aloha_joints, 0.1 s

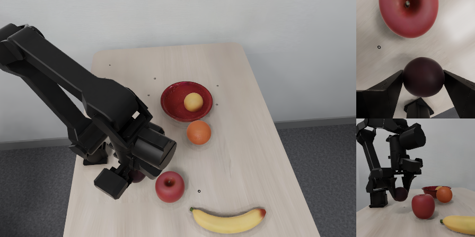R joints -36 63 42 -68 0 0, 125 -89 74, 1 0 -100, -58 -81 -1, 52. Camera 206 -353 633, 5 59 -80, 100 -9 0
[-0.623, 1.106, 0.737, -1.189, -0.006, -0.002, 0.61]

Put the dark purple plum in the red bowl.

[-0.622, 1.106, 0.739, -1.190, -0.006, -0.001, 0.54]
